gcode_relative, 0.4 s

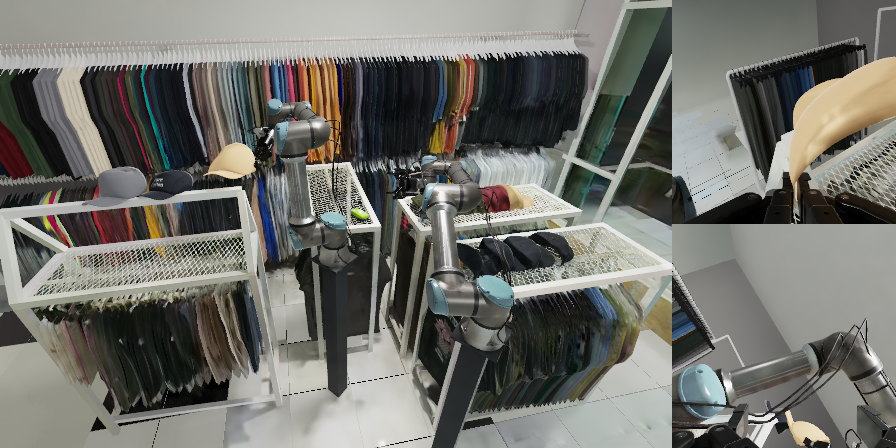R 295 262 309, -88 37 30, 42 31 85, 88. L -76 777 389, -83 -35 -44, -32 94 -14, 7. Camera -915 -466 945, 64 56 -53, 65 -76 -2

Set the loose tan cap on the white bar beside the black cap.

T2 G91 G1 X-40.1 Y-11.0 Z-3.5 A-2.3 B-1.0 C0.1 S0.2
